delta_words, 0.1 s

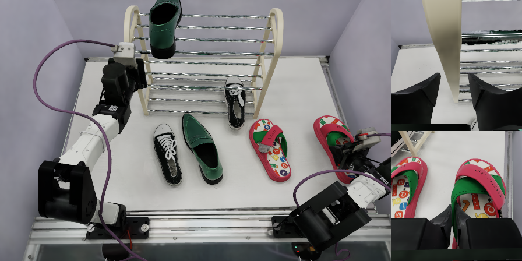R 460 813 406, -25 28 93, 96 0 27, 7. L -207 677 627, 4 17 98, 100 0 -4, 47. Camera 948, 0 87 50, 100 0 0

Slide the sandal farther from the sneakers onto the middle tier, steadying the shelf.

R left 16 down 4 near 6 tipnear 7 cw 8 tipleft 6 close 7 L down 1 near 1 tipnear 1 close 45
